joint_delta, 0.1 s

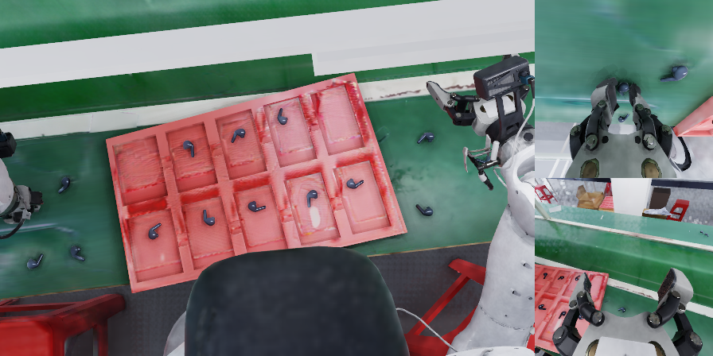R joints -87 -75 120 -127 -49 -27 59, 459 -340 280, 92 27 -28, 28 -96 1, 120. L joints 63 -33 -57 -86 25 16 -78, 364 430 12, 0 0 -100, 8 -100 0, 19. Camera 163 -2 1221, 16 -2 -99, -12 -99 0

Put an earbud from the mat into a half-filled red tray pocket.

R499505502503505495504494 L499507499491495504497494
